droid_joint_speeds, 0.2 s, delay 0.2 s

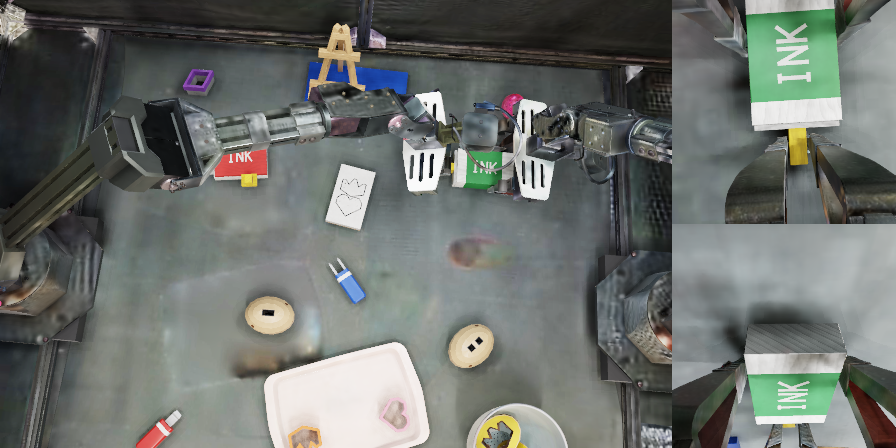R joints -50 6 43 23 32 111, 221 -220 15, 0 26 -97, -100 0 0, 56. L joints 24 50 -31 -15 43 32, 222 -143 17, 0 -50 -87, -100 1 0, 12. Camera -149 16 1015, 25 1 -97, 7 -100 1

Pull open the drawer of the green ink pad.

[0.00, 0.00, 0.00, 0.00, 0.00, 0.00, 0.76, 0.08, -0.30, 0.58, -0.16, -0.25, 0.25, 1.00]
